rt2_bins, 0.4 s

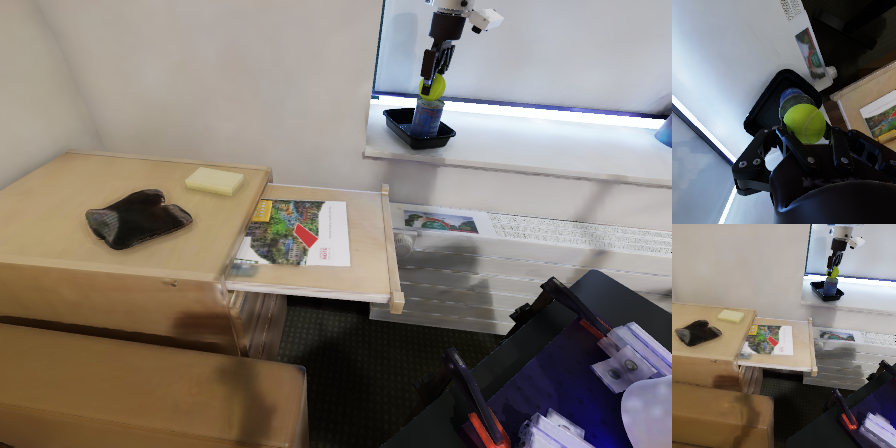R 691 -310 189, 1 0 -100, -36 93 0, 60. Camera 137 358 407, 63 -45 -64, -54 -84 6

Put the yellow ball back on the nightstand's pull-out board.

0 100 168 150 128 127 142 198
